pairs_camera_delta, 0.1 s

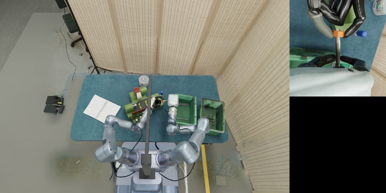R 208 33 1319, -3 16 99, -13 -98 15, 9, tips 1 107 99, -20 120 129, -26 79 87, -42 75 79, -59 69 78. L 155 40 1312, 99 -12 4, -13 -87 48, 22, tips 1 94 113, 21 119 144, 30 69 105, 44 68 91, 58 62 77. Camera 1407, -2 -48 -88

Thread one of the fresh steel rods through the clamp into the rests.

R: position x=-6 y=+0 z=+0 rotation rx=+0.0 ry=-0.1 rz=+0.0 grip=-9 thumb thumb_x=+0 thumb_y=+0 thumb_z=+0 | L: rotation rx=+0.1 ry=+0.0 rz=-0.1 grip=-22 thumb thumb_x=+0 thumb_y=+0 thumb_z=+0 index index_x=+0 index_y=+0 index_z=+0
